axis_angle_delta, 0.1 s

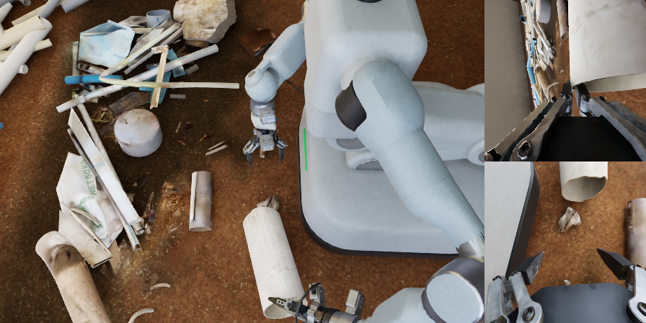R 157 -2 116, -9 44 -89, 98 20 0, 101. L 148 459 180, 76 -38 -53, -53 11 -84, 7. Camera 226 683 1304, 1 -51 -86, -100 -2 0

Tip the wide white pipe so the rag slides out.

right position: -0.5 2.2 -0.3; rotation: 0.41 0.36 0.84 0.2
left position: -0.3 1.8 -2.1; rotation: -0.91 -0.33 0.27 3.3; gripper: 0.0
